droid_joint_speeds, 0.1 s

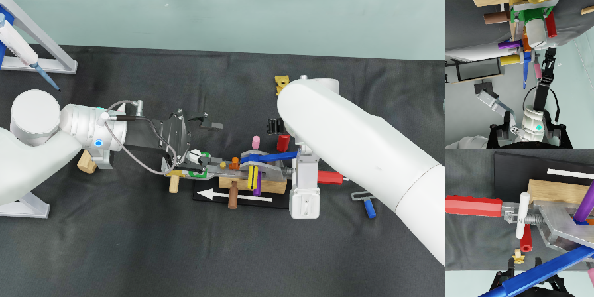R joints 80 7 -94 -51 -47 -42 52, 612 -37 105, 39 4 -92, -12 99 0, 29. L joints -90 43 123 -66 100 26 53, 520 93 208, 12 -92 -37, 98 6 17, 46. Camera 141 45 955, 45 4 -89, 8 -100 0

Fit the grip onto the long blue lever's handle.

[-0.04, -0.14, 0.00, 0.20, 0.04, 0.04, 0.08, 0.59, 0.13, 0.17, -0.07, -0.18, -0.36, -0.08, -0.17, 0.33]
